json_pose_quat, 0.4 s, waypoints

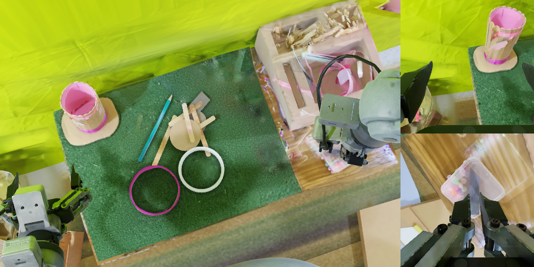R 308 -317 43, 0 0 -100, 86 -51 0, 10. L 429 212 158, 83 -11 -55, -14 -99 -1, 92. Camera 171 21 1087, 24 -8 -97, -33 -95 0
{"right": {"position": [0.308, -0.317, 0.043], "rotation": [0.002, 0.870, 0.493, 0.000], "gripper": 0.010}, "left": {"position": [0.429, 0.212, 0.158], "rotation": [0.030, 0.877, -0.064, 0.476], "gripper": 0.092}}

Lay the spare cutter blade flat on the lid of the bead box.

{"right": {"position": [0.309, -0.316, 0.041], "rotation": [0.002, 0.868, 0.497, 0.000], "gripper": 0.024}}
